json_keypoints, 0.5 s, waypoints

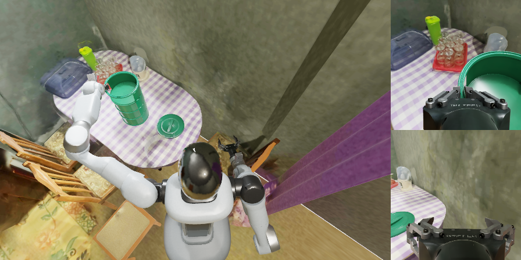R 415 -216 226, 95 16 -27, 16 -99 -3, 102. L 741 572 389, 69 15 -71, 21 -98 0, 10. Camera -190 29 1470, 47 -3 -88, -5 -100 1
{"right": {"points": [301.5, -234.8, 258.6, 405.7, -155.5, 227.6, 425.0, -275.7, 224.3]}, "left": {"points": [658.2, 554.2, 474.4, 744.3, 557.5, 389.4, 737.8, 587.2, 389.5]}}

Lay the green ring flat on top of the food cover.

{"left": {"points": [658.0, 552.9, 468.7, 745.8, 544.5, 383.2, 735.2, 595.6, 383.3]}}
